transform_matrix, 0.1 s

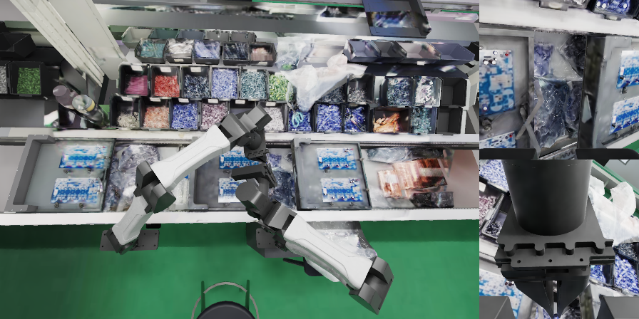R 238 -205 251, 94 -16 -32, 3 -86 50, 23. L 262 -202 248, 6 -52 -85, 5 -85 52, 3. Camera 36 -67 956, 31 -6 -95, -1 -100 6
right matrix: 0.351 0.026 0.936 0.238 0.480 -0.863 -0.157 -0.205 0.804 0.505 -0.316 0.251; gripper: 0.023
left matrix: 0.997 0.050 0.055 0.262 0.071 -0.852 -0.519 -0.202 0.021 0.521 -0.853 0.248; gripper: 0.003

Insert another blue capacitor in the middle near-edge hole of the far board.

right matrix: 0.356 0.050 0.933 0.242 0.501 -0.853 -0.145 -0.204 0.789 0.519 -0.329 0.248; gripper: 0.024
left matrix: 0.997 0.050 0.055 0.262 0.071 -0.852 -0.518 -0.201 0.021 0.520 -0.854 0.246; gripper: 0.000
